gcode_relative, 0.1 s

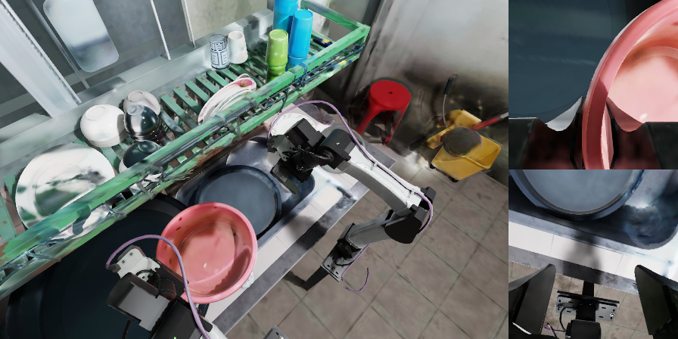R 274 -202 246, 47 11 -88, 20 -98 -1, 87. L 309 248 282, 71 -16 -69, -2 -98 21, 19. Camera 72 188 966, 37 -39 -84, -73 -68 0

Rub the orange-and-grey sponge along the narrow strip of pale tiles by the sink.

T1 G91 G1 X0.9 Y7.9 Z-3.5 A0.3 B-0.8 C1.0 S87.0
T2 G91 G1 X0.5 Y9.0 Z-0.4 A0.1 B0.1 C0.3 S0.0
